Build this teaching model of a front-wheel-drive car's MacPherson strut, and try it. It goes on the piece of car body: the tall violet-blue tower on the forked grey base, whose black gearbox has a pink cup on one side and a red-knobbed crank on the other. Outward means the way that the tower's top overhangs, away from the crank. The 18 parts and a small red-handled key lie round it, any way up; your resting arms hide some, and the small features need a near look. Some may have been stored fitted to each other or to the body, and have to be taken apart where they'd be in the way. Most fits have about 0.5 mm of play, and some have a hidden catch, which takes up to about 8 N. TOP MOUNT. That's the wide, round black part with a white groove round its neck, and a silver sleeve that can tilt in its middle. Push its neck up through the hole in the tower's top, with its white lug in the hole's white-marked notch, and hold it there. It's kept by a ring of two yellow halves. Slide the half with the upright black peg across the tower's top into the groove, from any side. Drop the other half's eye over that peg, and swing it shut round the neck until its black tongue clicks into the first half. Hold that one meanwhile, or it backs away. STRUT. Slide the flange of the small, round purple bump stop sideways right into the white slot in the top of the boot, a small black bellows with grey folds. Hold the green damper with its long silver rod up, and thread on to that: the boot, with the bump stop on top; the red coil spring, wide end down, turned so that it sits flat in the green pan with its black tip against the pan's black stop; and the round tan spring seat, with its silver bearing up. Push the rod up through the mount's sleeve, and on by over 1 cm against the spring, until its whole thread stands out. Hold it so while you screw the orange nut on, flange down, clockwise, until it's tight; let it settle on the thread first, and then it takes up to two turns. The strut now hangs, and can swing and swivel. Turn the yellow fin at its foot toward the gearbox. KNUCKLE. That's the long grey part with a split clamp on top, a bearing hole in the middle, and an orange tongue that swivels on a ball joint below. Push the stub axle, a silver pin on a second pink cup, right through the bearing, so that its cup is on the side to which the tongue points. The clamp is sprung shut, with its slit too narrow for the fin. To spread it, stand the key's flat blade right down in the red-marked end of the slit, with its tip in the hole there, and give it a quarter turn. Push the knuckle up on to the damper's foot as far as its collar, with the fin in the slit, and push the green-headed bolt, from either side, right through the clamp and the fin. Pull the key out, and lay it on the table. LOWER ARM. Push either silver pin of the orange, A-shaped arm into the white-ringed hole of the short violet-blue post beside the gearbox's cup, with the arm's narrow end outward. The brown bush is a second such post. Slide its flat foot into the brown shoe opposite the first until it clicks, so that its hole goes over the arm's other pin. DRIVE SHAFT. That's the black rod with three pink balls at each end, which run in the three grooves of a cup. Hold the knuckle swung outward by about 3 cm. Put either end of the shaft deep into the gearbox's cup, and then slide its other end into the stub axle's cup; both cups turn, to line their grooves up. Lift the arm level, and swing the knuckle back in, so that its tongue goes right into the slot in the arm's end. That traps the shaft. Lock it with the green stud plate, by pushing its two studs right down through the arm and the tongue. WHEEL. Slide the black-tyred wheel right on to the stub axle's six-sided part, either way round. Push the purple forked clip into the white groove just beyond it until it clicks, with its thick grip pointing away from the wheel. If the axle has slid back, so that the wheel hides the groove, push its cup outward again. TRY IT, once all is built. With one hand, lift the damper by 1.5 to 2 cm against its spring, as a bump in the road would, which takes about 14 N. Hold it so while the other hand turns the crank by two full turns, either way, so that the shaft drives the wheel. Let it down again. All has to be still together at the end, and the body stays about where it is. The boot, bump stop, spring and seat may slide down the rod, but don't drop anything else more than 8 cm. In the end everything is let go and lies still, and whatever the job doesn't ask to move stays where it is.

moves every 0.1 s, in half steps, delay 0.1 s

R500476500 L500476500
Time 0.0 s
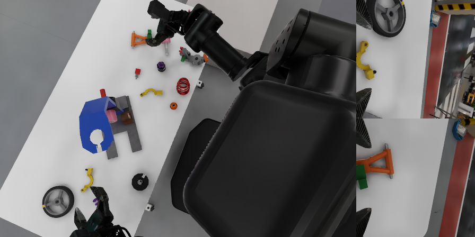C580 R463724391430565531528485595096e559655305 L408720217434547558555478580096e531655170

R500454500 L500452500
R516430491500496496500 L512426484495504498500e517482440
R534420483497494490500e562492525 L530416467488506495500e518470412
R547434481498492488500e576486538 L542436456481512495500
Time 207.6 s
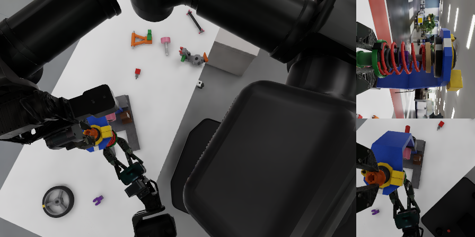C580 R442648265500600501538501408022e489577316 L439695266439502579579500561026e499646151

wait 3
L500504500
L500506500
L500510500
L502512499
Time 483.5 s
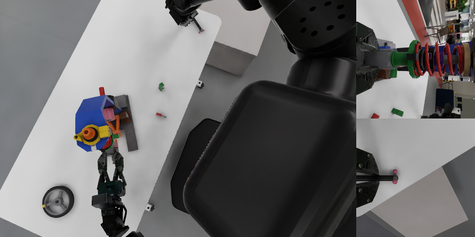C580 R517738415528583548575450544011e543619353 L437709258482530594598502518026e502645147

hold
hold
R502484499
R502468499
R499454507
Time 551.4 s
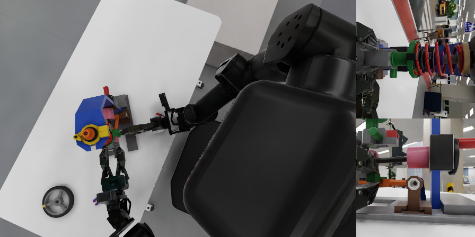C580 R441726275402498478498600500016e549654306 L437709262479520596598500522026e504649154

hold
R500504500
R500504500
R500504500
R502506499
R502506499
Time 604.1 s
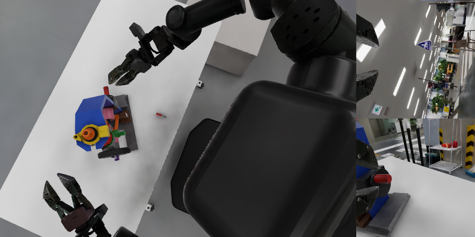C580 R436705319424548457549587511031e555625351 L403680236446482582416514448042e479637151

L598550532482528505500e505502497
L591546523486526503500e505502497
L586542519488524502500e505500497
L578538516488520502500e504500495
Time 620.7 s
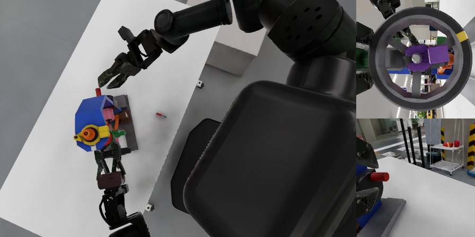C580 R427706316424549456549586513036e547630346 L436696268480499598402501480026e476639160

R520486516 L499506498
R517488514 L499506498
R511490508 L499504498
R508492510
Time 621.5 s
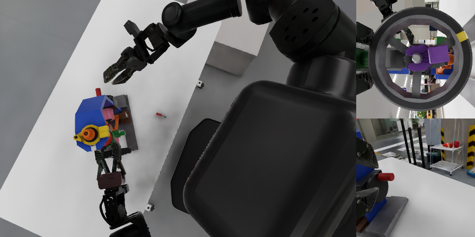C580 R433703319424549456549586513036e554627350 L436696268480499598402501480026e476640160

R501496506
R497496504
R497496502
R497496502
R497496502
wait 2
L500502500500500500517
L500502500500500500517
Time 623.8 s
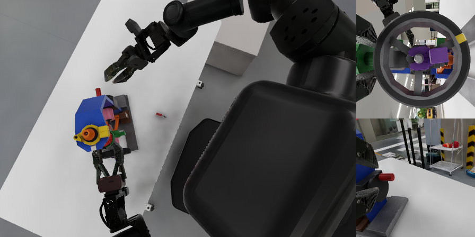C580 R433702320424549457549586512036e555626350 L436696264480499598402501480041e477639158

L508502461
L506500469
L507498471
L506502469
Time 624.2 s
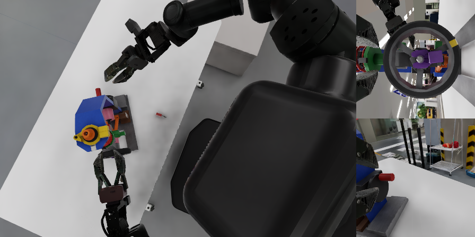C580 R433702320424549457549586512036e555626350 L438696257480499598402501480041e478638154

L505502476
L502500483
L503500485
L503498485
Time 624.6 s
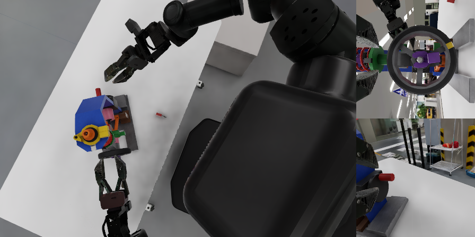C580 R433702320424549457549586512036e555626350 L439697252480499598402501480041e479637152

L503500485
L501498486
L502500487
L500500491
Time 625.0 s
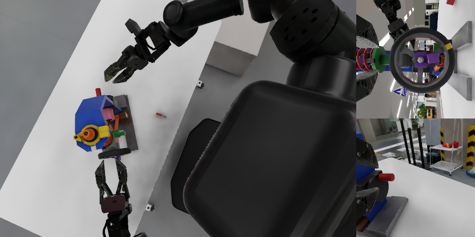C580 R433702320424549457549586512036e555626350 L440697249480499598402501480041e480637151

hold
hold
hold
hold
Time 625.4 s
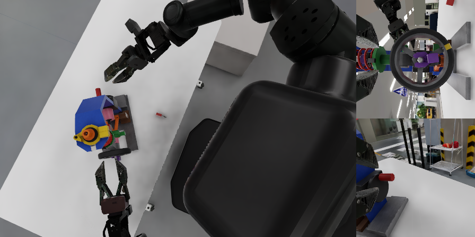C580 R433702320424549457549586512036e555626350 L440697248480499598402501480041e480637150

hold
hold
hold
hold
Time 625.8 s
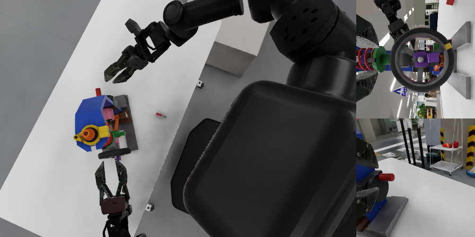C580 R433702320424549457549586512036e555626350 L440697248480499598402501480041e480637150

hold
hold
hold
hold
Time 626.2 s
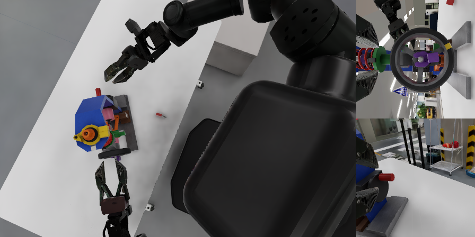C580 R433702320424549457549587512036e555626350 L440697248480499598402501480041e480637150

hold
hold
hold
hold
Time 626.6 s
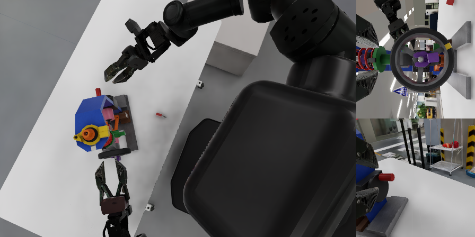C580 R433702320424549457549587512036e555626350 L440697248480499598402501480041e480637150

done
